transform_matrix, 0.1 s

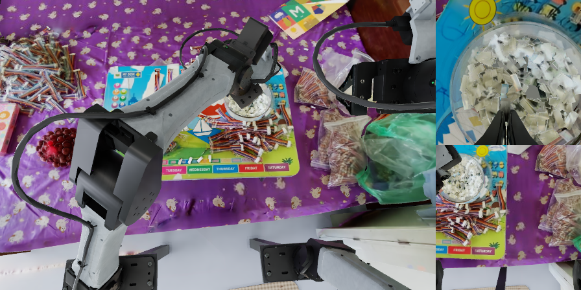R 278 -274 301, 46 2 -89, 1 -100 -1, 98. L 435 -115 75, 36 -28 -89, -82 -55 -16, 5. Camera 91 -6 612, 33 -5 -94, -6 -100 3
right matrix: 0.886 0.010 0.464 0.278 0.003 -1.000 0.016 -0.274 0.464 -0.013 -0.886 0.301; gripper: 0.098
left matrix: 0.443 -0.822 0.358 0.435 -0.788 -0.547 -0.282 -0.115 0.427 -0.157 -0.890 0.075; gripper: 0.005

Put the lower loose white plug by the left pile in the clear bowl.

right matrix: 0.886 0.010 0.464 0.278 0.003 -1.000 0.017 -0.274 0.464 -0.013 -0.885 0.301
left matrix: 0.438 -0.822 0.364 0.433 -0.787 -0.546 -0.286 -0.113 0.434 -0.161 -0.886 0.065; gripper: 0.002
